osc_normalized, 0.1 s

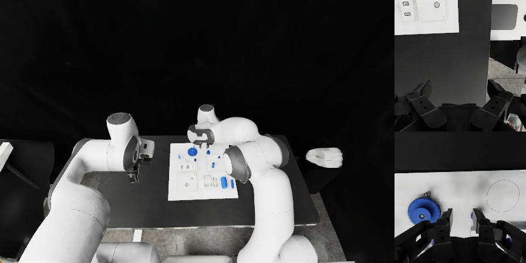R 653 -60 58, 0 -1 -100, 1 -100 1, 31. L 331 247 307, -2 1 -100, -100 1 2, 85. Camera -111 21 1093, 65 -3 -76, -2 -100 2

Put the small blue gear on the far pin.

[-0.002, -0.027, -0.011, 0.005, 0.003, 0.001, 0.26, 0.000, 0.000, 0.000, 0.000, 0.000, 0.000, -1.00]
